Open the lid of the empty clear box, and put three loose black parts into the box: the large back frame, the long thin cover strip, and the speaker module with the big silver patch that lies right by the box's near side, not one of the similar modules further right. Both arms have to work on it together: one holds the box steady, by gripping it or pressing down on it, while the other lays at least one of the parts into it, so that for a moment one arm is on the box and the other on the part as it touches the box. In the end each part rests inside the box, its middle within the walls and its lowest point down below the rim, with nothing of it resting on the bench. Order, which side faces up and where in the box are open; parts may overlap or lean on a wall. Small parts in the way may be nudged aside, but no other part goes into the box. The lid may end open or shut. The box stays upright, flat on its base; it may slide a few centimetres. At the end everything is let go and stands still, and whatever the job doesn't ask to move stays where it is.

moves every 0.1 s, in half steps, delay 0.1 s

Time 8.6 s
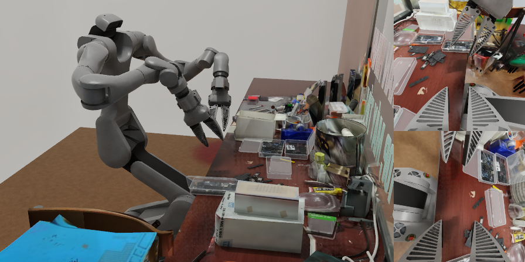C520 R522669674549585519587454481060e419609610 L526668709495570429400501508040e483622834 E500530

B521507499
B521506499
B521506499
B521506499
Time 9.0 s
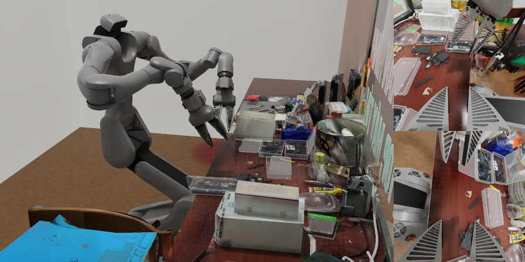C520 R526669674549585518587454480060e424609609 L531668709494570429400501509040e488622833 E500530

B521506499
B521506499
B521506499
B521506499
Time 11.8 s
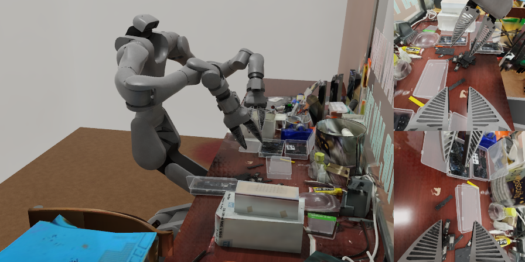C520 R560669668549585518586454479060e456609605 L565668703494570429400501510040e523622828 E500530

B511505499
B507503499
hold
hold
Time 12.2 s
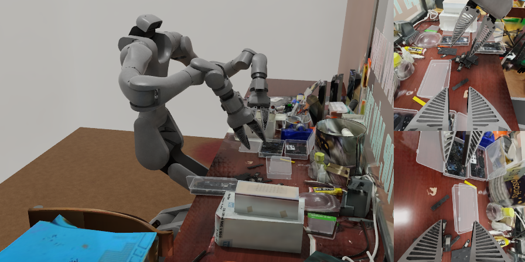C520 R563669668549585518586454479060e459609605 L568668703494570429400501510040e526622827 E500530

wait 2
R514512508 L508518493500500500494
R528524517 L515536488500502500494
R544534526500502500495 L523548483500502500488
R554538529499502498495 L531554480499500498491e515494490
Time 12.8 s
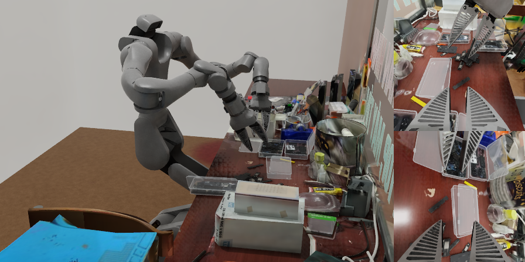C520 R566672670549585518587455479059e463611606 L570674701492570429401500511032e527623826 E500530

R554538531499500498494 L531554480499500498488e517492489
R552538532 L533550486499500498492
R545530528 L527542486499500498491
R537524525 L520536486500500500495
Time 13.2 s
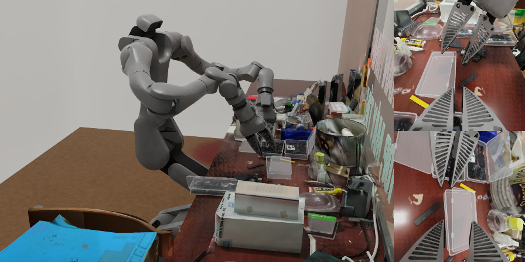C520 R576680675549585517586454479052e472616612 L575685698492570429401501511015e530623823 E500530

R520514514 L514518491
R507506506 L507502495
hold
hold
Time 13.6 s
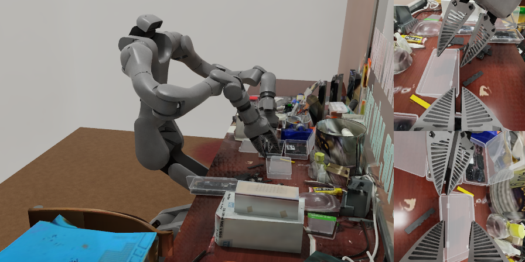C520 R580683678550585517586454479052e476618614 L577689696492570429401500511011e531625821 E500530

hold
R504514499 L498508490
R508522499 L497516482
R508526499 L499518479
R510526498 L500516478
R510526498 L500514483
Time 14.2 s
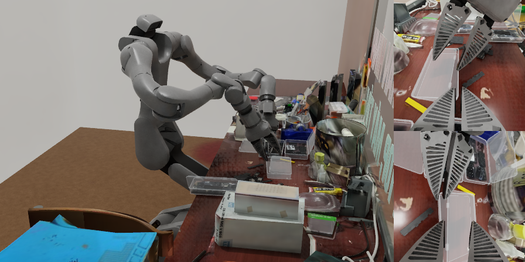C520 R582687677550585517586454479052e476620615 L576692693492570429401500511011e531626819 E500530

R508522499 L501510487e507496495
R506516500 L501508491e506492500
R504512500 L503504497
R503508501 L501502497
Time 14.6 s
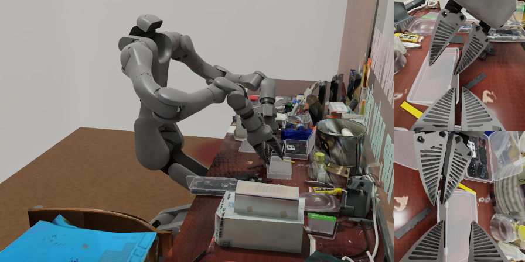C520 R584690677550585517586454479052e476621616 L576694691492570429401501511011e533626817 E500530

R500508500
R500506500 L501500497500500500489
R498504501 L499500498500500500489
R498504501
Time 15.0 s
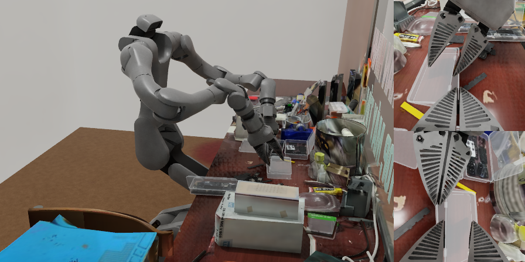C520 R584691677550585517586453479052e476622616 L576694690492570429401501511002e533626817 E500530

R496504501
R496504501
R496502501
R496502501
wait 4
R502502499
R508500499 L500502500
R510494498
R512488498
R514474497
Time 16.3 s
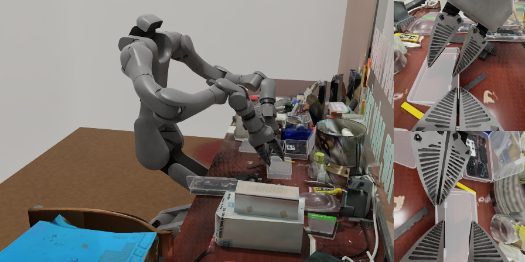C520 R585691677549585517586454479051e477621616 L576694690493570429401501511002e533626817 E500530

R518460497
R524448495501502497496
R529440493
R539438490499502496491
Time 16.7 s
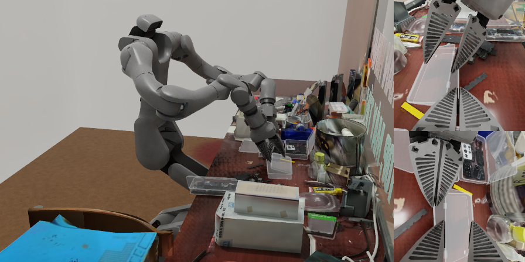C520 R586686677548586518587456479049e479619616 L577694690493570429401501511002e533626817 E500530

R551432487498500494493
R561436486500502494489 L496502501
R560446488500500496494
R563460491501500497491
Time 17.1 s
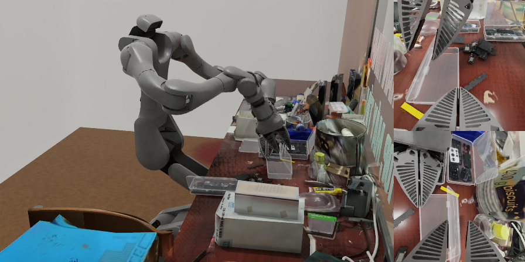C520 R593677675549586517587455479036e485614618 L576694690493570429401501511002e533626817 E500530

R567468490499500498494
R561480492499500498495
R559486493
R537490495
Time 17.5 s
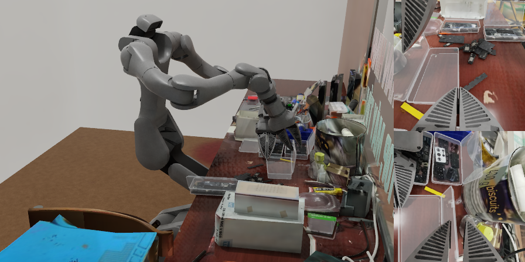C520 R604674673549586517587455478027e491612621 L576694690493570429401501511002e533626817 E500530

R516488498
R507488497
R507488497
R507490497
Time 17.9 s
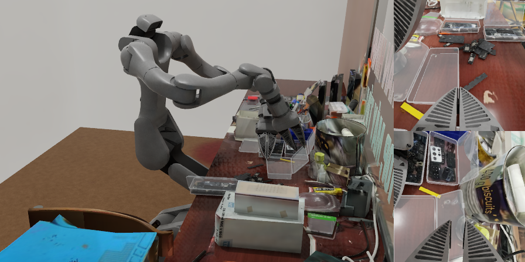C520 R607674673549586517587455478026e493611622 L576694690493570429401501511002e533626817 E500530

R506492498
R504494499
R504496499
hold
